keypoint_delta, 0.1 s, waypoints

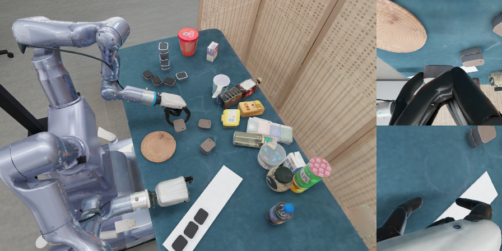R -21 826 254, 30 86 40, 89 -41 22, 52, tips 8 91 124, -2 133 145, -13 80 91, -31 83 85, -46 81 73. L -41 801 515, 22 73 -64, 95 0 32, 46, tips 13 92 121, 31 131 139, 33 73 86, 42 80 64, 58 79 56. Camera 907, 0 85 53, 100 0 0

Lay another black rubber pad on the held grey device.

R516514469490493522512500490t500500500i500500500 L496501493504499511549499509t500499501i500501500
